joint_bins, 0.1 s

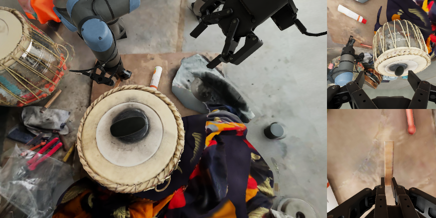R joints -72 -85 -132 -59 92 52, 361 -288 82, -13 1 -99, -57 -82 7, 15. L joints -93 -101 -73 -90 51 -100, 575 -62 442, 4 -64 -77, 100 7 0, 84. Camera 795 -213 755, -33 10 -94, 27 96 1

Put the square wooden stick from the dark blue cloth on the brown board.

128 129 127 129 128 129 0 128 128 128 128 128 128 245
